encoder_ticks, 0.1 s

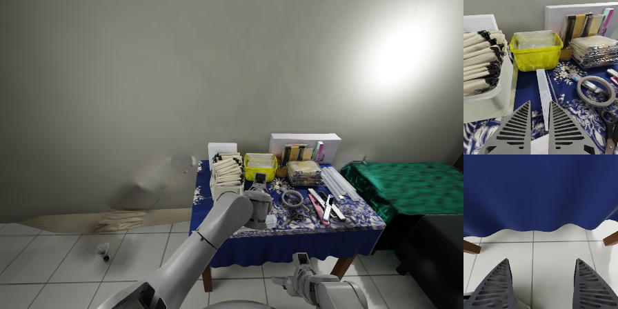R joints -68 1 0 -102 0 -55 1, 417 -217 -217, 49 2 -87, 0 -100 -3, 119. L joints 32 1 40 -100 -46 55 52, 609 -96 61, 74 -17 -64, -24 -97 -1, 33. Base. Camera 41 26 633, 85 -1 -53, -2 -100 0
1269,2060,2050,882,2046,1424,2059,119,2410,2057,2503,914,1528,2670,2635,33,0,0,2048

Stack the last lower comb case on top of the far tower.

1269,2060,2050,882,2046,1424,2059,119,2419,1968,2509,1008,1607,2601,2666,33,0,0,2048
